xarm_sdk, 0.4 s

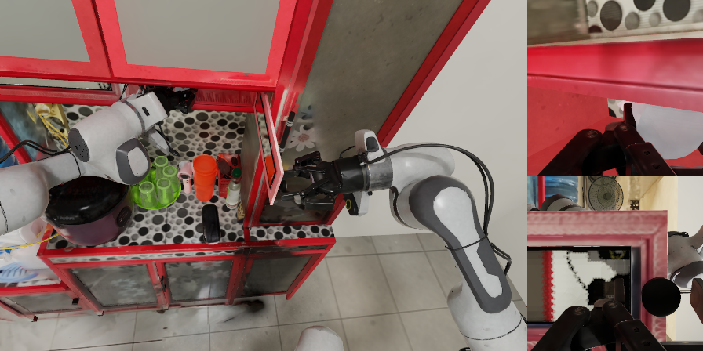R 358 -189 585, 0 96 -28, -100 0 0, 53. L 726 17 555, 79 -61 -10, 62 78 8, 44. Camera -2 -12 1095, 59 -21 -78, -13 -98 17
right.set_servo_cartesian([358.3, -188.8, 584.6, 179.8, 73.7, -90.2])
right.set_gripper_position(517)
left.set_servo_cartesian([725.8, 16.8, 554.6, 141.4, 82.8, 103.3])
left.set_gripper_position(424)

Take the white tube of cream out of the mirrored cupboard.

right.set_servo_cartesian([358.2, -188.7, 584.5, 179.8, 73.7, -90.1])
right.set_gripper_position(520)
left.set_servo_cartesian([717.1, 20.6, 560.6, 142.9, 82.5, 105.1])
left.set_gripper_position(42)
